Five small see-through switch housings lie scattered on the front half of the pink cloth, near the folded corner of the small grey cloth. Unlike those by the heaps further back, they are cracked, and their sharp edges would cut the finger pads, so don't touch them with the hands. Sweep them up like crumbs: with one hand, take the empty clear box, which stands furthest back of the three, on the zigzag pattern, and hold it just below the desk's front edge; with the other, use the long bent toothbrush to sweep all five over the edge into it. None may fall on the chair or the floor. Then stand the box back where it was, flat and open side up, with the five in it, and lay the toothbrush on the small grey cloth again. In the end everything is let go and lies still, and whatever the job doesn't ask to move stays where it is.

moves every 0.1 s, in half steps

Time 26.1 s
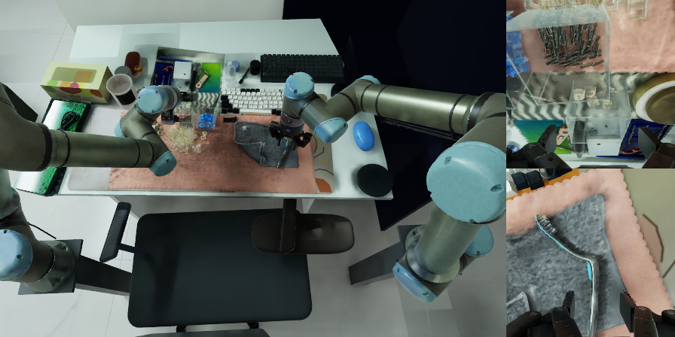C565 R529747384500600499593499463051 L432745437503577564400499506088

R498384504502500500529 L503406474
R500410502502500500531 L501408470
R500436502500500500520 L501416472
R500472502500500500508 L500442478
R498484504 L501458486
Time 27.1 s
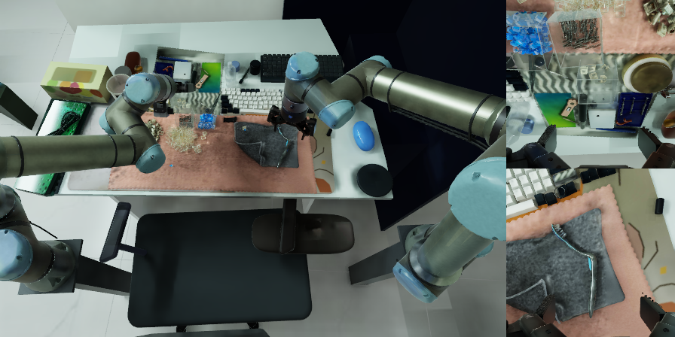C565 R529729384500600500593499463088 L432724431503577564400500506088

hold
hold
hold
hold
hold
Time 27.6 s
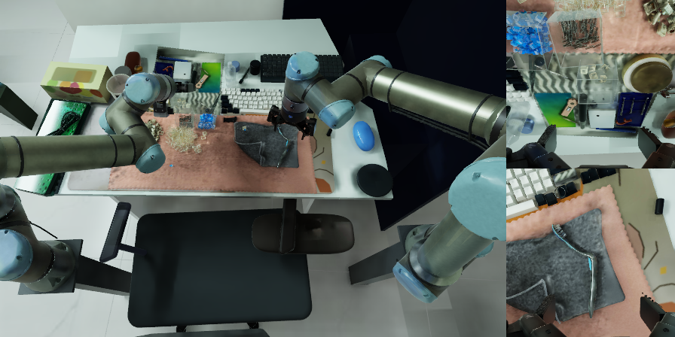C565 R529729384500600500593500463088 L432724431503577564400500506088

hold
hold
hold
hold
hold
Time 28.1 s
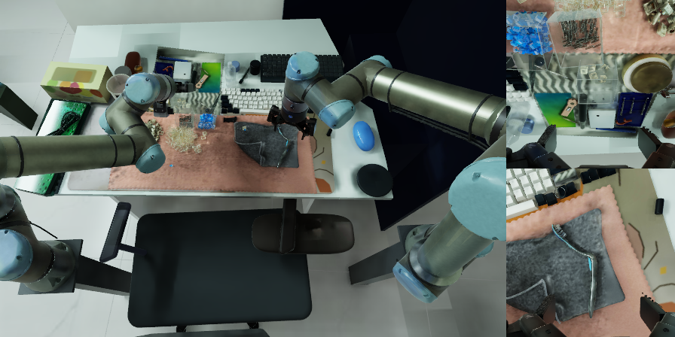C565 R529729384500600500593500463088 L432724431503577564400500506088

done
